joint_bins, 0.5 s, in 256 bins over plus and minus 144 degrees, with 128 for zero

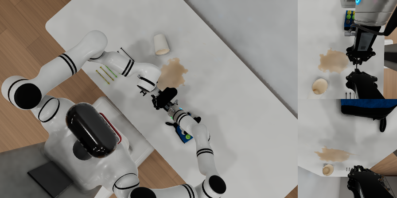R joints 39 87 23 69 138 -33 -100, 288 -25 69, 2 74 -68, -100 3 -1, 20. L joints -76 -111 145 66 -69 -74 17, 290 19 63, 0 0 -100, -100 3 0, 2. Camera 197 -74 1321, 5 5 -100, 69 -72 0

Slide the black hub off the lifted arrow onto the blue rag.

119 122 133 126 131 119 118 51 130 130 129 129 127 128 134 0
